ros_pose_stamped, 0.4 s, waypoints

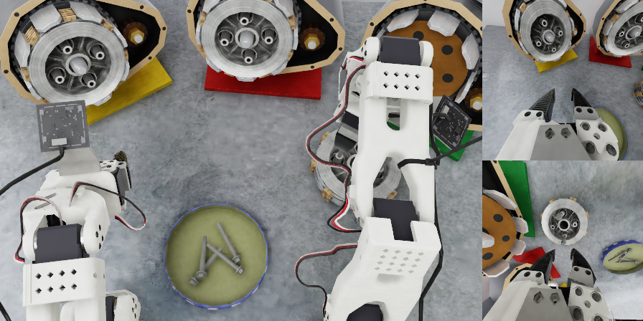R 231 -128 101, 10 0 -100, -87 48 -9, 26. L 182 138 122, 75 9 -66, 14 -99 2, 27. Camera -23 -2 567, 42 -1 -91, 2 -100 1
right_pose: {position: {x: 0.2313, y: -0.1277, z: 0.1012}, orientation: {x: -0.507, y: 0.861, z: -0.027, w: 0.042}}
right_gripper: {position: 0.0261}
left_pose: {position: {x: 0.1819, y: 0.1376, z: 0.1217}, orientation: {x: -0.909, y: -0.066, z: -0.412, w: 0.019}}
left_gripper: {position: 0.0265}

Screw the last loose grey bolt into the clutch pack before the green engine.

right_pose: {position: {x: 0.2292, y: -0.1263, z: 0.0664}, orientation: {x: -0.513, y: 0.858, z: -0.003, w: 0.007}}
right_gripper: {position: 0.0268}
left_pose: {position: {x: 0.1815, y: 0.1376, z: 0.1202}, orientation: {x: -0.910, y: -0.065, z: -0.409, w: 0.020}}
left_gripper: {position: 0.0278}
